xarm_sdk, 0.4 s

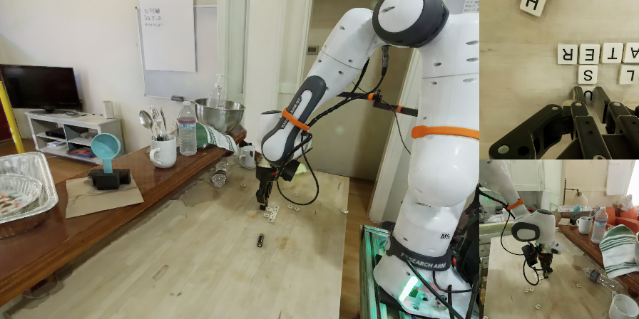R 432 -136 13, -1 0 -100, 0 100 0, 17. Camera 224 637 525, 34 -86 -39, -92 -39 4
arm.set_servo_cartesian([431.6, -136.0, 13.3, 179.8, -0.3, 180.0])
arm.set_gripper_position(165)

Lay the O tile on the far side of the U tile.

arm.set_servo_cartesian([431.1, -136.5, 18.8, 179.9, -0.3, 180.0])
arm.set_gripper_position(368)
